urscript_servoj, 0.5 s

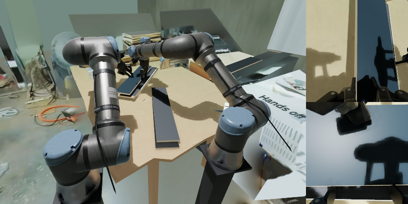R joints -66 -146 -48 -75 92 -40, 823 -85 47, 2 5 -100, 89 -45 -1, 88. L joints -89 -146 -57 -51 53 14, 871 23 72, 23 -60 -77, -38 -78 50, 29. Camera -401 111 584, 83 -18 -53, -22 -98 0
servoj([-1.1605, -2.5428, -0.8291, -1.3032, 1.6062, -0.6991]) # right
rq_move(0) # right
servoj([-1.5524, -2.5414, -1.0029, -0.8917, 0.9257, 0.2401]) # left
rq_move(171) # left

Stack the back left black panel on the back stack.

servoj([-1.2037, -2.5593, -0.7939, -1.3078, 1.6165, -0.7233]) # right
rq_move(1) # right
servoj([-1.6025, -2.6215, -0.8505, -0.9518, 0.9227, 0.2195]) # left
rq_move(173) # left
